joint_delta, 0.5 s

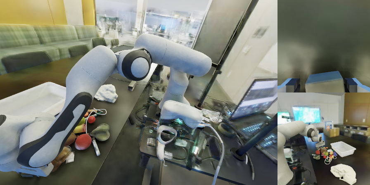R joints 39 79 14 -57 -19 133 -1, 504 546 17, -1 -1 -100, 98 18 -1, 58. Camera 99 640 587, 16 -83 -54, -95 -28 14

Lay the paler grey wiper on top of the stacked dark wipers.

R502505499511499496500502
